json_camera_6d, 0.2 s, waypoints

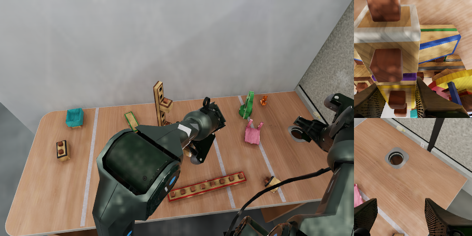R 376 63 527, 36 19 92, 74 55 -40, 56. L -22 73 665, -47 34 81, -45 70 -55, 31. Camera 657, 0 -60 -80
{"right": {"position": [0.376, 0.063, 0.527], "rotation": [0.575, -0.817, -0.055, 0.737, 0.545, -0.399], "gripper": 0.056}, "left": {"position": [-0.022, 0.073, 0.665], "rotation": [0.757, 0.628, 0.178, -0.452, 0.700, -0.553], "gripper": 0.031}}

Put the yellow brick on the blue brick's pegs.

{"right": {"position": [0.376, 0.062, 0.527], "rotation": [0.576, -0.815, -0.054, 0.738, 0.548, -0.395], "gripper": 0.057}, "left": {"position": [-0.019, 0.071, 0.665], "rotation": [0.768, 0.615, 0.181, -0.448, 0.717, -0.535], "gripper": 0.000}}
